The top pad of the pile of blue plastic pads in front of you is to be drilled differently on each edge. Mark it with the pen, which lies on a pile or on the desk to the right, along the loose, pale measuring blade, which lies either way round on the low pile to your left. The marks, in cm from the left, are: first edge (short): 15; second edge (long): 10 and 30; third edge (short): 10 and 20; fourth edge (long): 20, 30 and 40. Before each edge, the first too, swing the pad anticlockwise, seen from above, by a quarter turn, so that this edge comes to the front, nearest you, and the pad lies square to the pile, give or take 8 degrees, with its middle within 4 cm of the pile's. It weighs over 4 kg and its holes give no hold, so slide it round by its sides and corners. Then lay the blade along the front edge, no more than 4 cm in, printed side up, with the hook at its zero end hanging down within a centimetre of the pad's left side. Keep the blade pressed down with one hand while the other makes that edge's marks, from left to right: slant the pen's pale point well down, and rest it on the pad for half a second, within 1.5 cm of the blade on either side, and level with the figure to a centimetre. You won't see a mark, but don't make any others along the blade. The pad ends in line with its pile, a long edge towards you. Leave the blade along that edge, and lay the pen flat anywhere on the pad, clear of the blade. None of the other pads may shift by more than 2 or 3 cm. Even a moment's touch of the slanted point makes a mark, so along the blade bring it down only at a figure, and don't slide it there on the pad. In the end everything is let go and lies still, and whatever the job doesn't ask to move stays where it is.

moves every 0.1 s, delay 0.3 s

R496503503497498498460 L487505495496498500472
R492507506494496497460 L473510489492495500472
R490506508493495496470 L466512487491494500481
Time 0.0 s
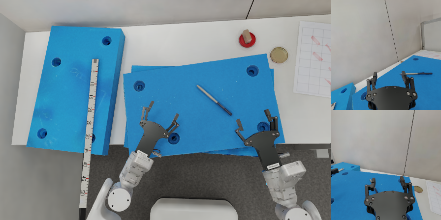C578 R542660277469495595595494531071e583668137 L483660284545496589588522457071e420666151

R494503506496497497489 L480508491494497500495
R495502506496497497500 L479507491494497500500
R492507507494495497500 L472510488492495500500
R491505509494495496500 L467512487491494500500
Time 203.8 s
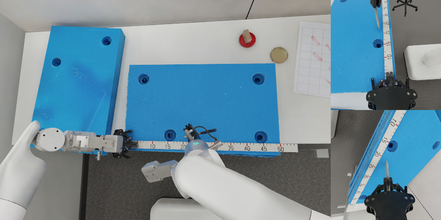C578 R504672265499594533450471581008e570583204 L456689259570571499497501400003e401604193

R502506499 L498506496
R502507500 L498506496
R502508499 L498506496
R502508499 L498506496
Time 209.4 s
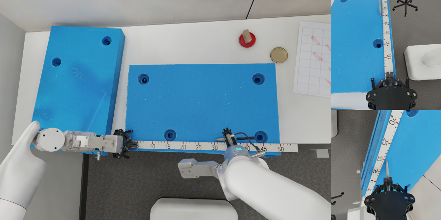C578 R529677262506594533464472589008e587583198 L456689259570571499497501400002e401604193

R528490505 L498506496
R538495505502501499493 L498505496
R525495504 L498505496
R523495504 L498506496
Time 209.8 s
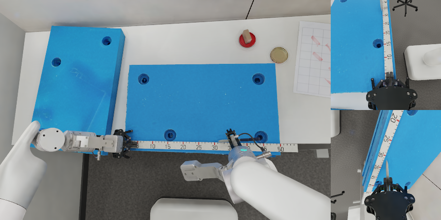C578 R533673261506595532464472589008e589581197 L456689259570571499497501400002e401604193

R527495505 L498506496
R529495505 L498506496
R523495504 L498506496
R515496503 L498506496
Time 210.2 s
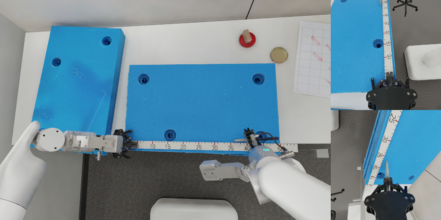C578 R546673262507594532464472589008e597580192 L456689259570571499497501400002e401604193

R509500501 L498506496
R506504499 L498506496
R505505499 L498506496
R504505498 L498506496
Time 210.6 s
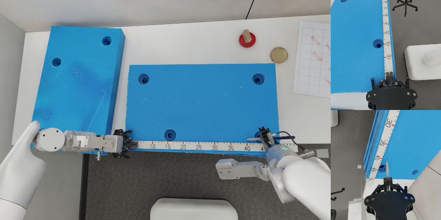C578 R553673262507594533464472589008e602580188 L456689259570571499497501400002e401604193

R502504500 L498506496
R501504501 L498506496
R501504502 L498506496
R501505502 L498505496
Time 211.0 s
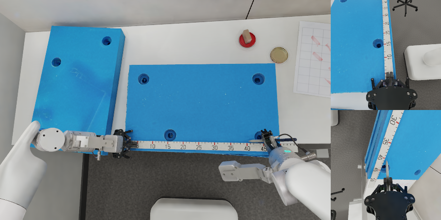C578 R554676261507594533464472589008e603581188 L456689259570571499497501400002e401604193

R500503502 L498506496
L498506496
L498506496
L498506496
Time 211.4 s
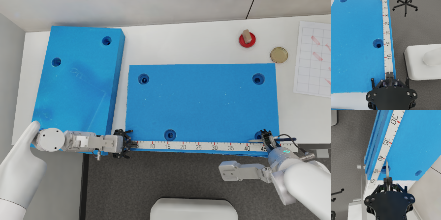C578 R555678261507594534464471589008e603582188 L456689259570571499497501400002e401604193

L498505496
L498506496
L498506496
L498505496
L498506496
L498506496
L498506496
L498506496
L498506496
R500498500 L498506496
R500495500 L498506496
R498488501499501501493 L498506496
R497481503500502502493 L498505496
R490484513501506508493 L498506496
R485492518500510513493 L498506496
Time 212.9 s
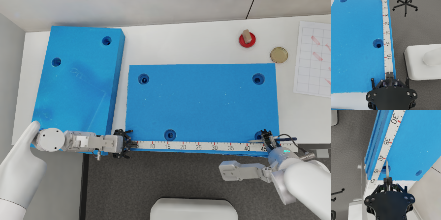C578 R555677260507594532464472589008e603582188 L456689259570571499497501400002e401604193

R484500519499512515493 L499502498
R484502518498512515493 L500499500
R484502519498511515493 L500493500
R483501519499511515493 L500487500
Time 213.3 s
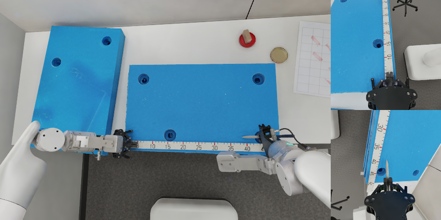C578 R550674264498595531477470593008e603584188 L456689259570571499497501400002e401604192

R483501518499511515493 L498486501500500501540
R483502518498512515493 L495490501500500501540
R483502519498512515493 L495492500501500500540
R483502519498511514493 L494493500501500500537
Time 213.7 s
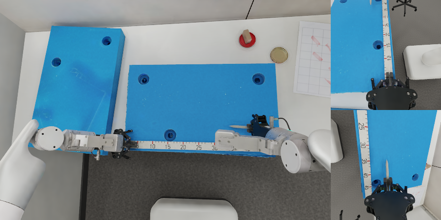C578 R543675271481594529500470595008e602590191 L457686259569572498497500400009e401602192

R483502518498511515493 L494492500500500500525
R483502518498511515493 L495492500500500500512
R484503518498512515493 L495492501
R484503517498512515493 L495492501
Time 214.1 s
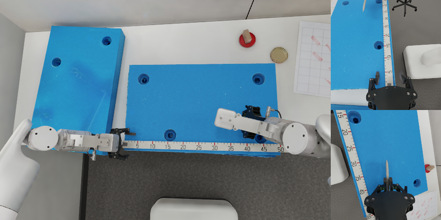C578 R535676278466589531522476595008e601597193 L455683259569572498497500400063e400600191

R489507512498511515493 L495491501
R493510508498511515493 L495491501
R499514504498512514493 L495491501
R502516503498512514493 L495491501
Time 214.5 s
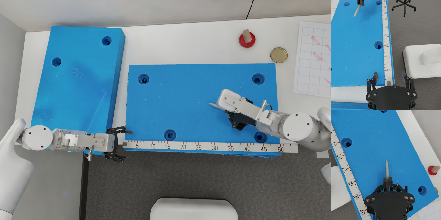C578 R528678285452581535542486590008e599605193 L453680259569572498497500400070e399599190

R502518501498507509493 L495491501
R503519500499503504493 L495491501
R501511502 L495491501
R500505502 L495491501
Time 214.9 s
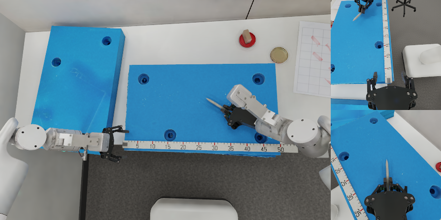C578 R527685286443571541557500582008e601614191 L451677259569572498497500400070e398597189

R500499503 L496491501
R501498503 L496491501
R501497503501500500522 L495491501
R501497503501500500522 L495491501
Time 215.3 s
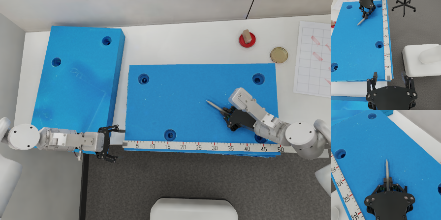C578 R527689286442570541558501581008e601617190 L449674259569572498497500400070e397596189

R501486503501500500517 L495491501
R501474503 L495491502
R508464500501501500540 L496492502
R514462496502501500540 L496493502
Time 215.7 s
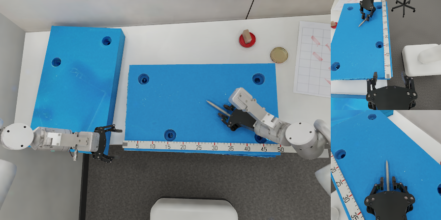C578 R527688285442571541558501582028e602615190 L447671259569572498497500400070e396595188

R518464494502500500530 L496493501
R513473497501500500511 L497495501
R510477499 L498496501
R508478498 L499496501
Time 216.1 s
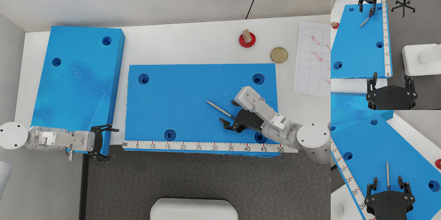C578 R531677282442571540558501582068e606611187 L445668259569572498497500400070e396594187

R509478499 L498496501
R508481499e507498493 L498496501
R506484500e506499494 L498497501
R505489500 L499497501
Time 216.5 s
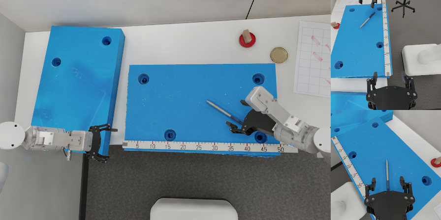C578 R534670280442571540558501582070e610608184 L445667259569572498497500400070e396594187

R505490500 L499498501
R504488500 L499498501
R504488500 L499497501
R504488501 L499497501
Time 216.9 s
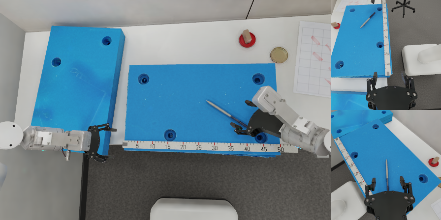C578 R536667279442571540558501582070e611608182 L445667259569572498497500400070e396593187

R503490502 L499498501
R501492502 L499498501
R501494502
R501494503
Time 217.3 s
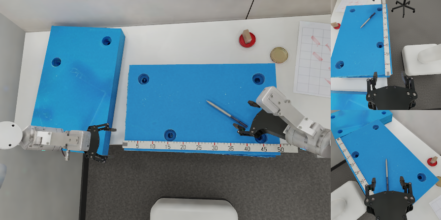C578 R537664279442571540558501582070e612607181 L445666259569572498497500400070e395593187

R501494503
R501494503
R501495503
R501495503
R501496502
R501496502
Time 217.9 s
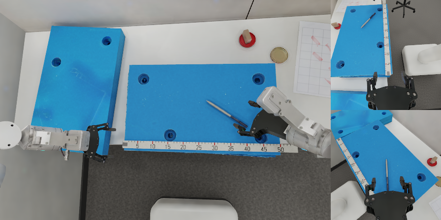C578 R537664279442571541558501582070e613607181 L444666260569572498497500400070e395593187

R501497502
R501497502
R501497502
R501497502
R501497502
R501497501
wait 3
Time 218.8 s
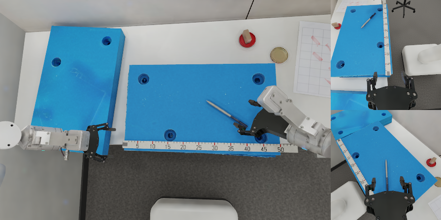C578 R537663279442570541558500582070e613606181 L444666260569572498497500400070e395593187

hold
hold
hold
hold
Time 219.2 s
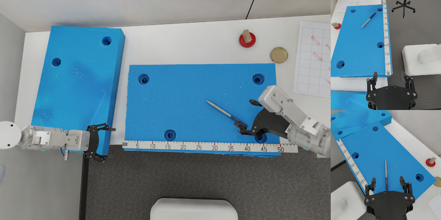C578 R538663279442570541558500581070e613606181 L444666260569572498497500400070e395593187

hold
hold
hold
hold
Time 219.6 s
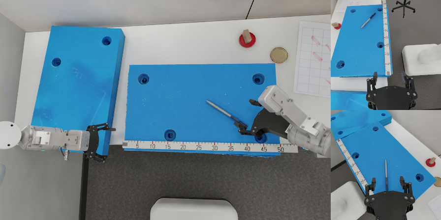C578 R538663279442570541558500581070e613606181 L444666260569572498497500400070e395593187

hold
hold
hold
hold
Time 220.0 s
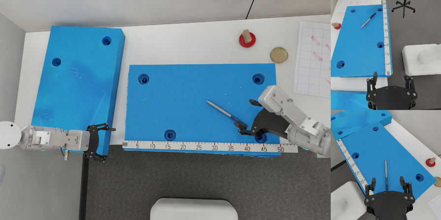C578 R538663279442570541558500581070e613606181 L444666260569572498497500400070e395593187

done
